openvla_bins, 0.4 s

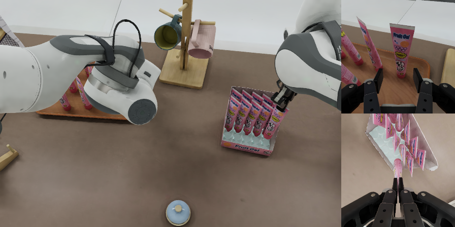R 291 -19 802, 1 59 81, 73 -55 39, 5. L -144 -143 1026, -22 -41 89, 97 -19 16, 57. Camera 851, -1 -57 -82

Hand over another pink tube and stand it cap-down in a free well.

129 131 138 128 128 128 0 128 128 129 128 128 128 168
